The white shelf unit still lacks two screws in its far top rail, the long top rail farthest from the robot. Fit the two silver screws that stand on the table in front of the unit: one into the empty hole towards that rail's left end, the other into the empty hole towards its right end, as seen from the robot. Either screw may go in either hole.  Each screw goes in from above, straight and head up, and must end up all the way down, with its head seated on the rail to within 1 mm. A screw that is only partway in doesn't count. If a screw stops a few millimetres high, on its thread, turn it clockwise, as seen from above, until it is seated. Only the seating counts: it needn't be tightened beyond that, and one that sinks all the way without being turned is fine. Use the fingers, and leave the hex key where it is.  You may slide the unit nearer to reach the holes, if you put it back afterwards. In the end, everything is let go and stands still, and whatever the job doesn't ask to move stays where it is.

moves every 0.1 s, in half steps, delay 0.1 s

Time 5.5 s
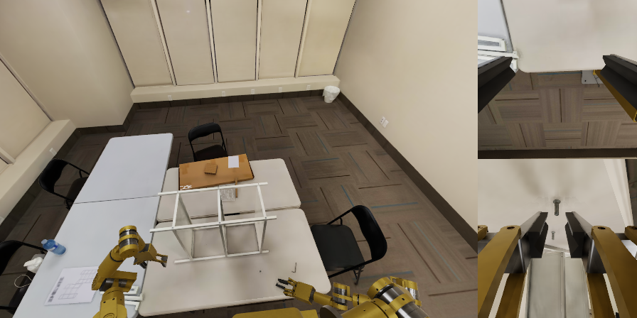C545 R551863333434564540448500415021e668764282 L380788336499600496600501505091e345739310

R494510505
R495508502
R496506502e495502513
Re499500513
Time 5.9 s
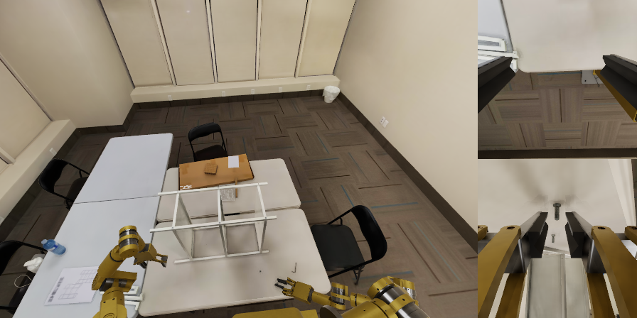C545 R550865334434564540448500415021e667765283 L380788336499600496600501505091e345739310

R496496502
R500498500
hold
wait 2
R500500500500500500479
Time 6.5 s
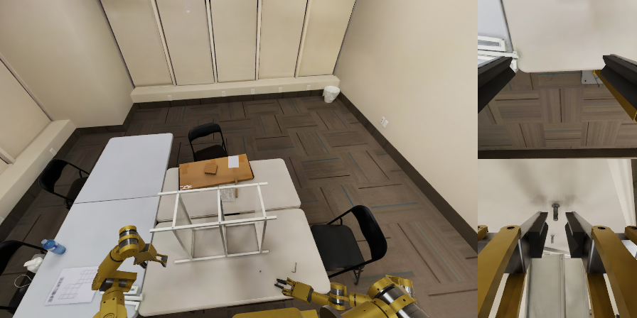C545 R549866334434564540448500415021e666765284 L380788336499600496600501505091e345739310

R500500500500500500479
R500500500500500500490
hold
hold
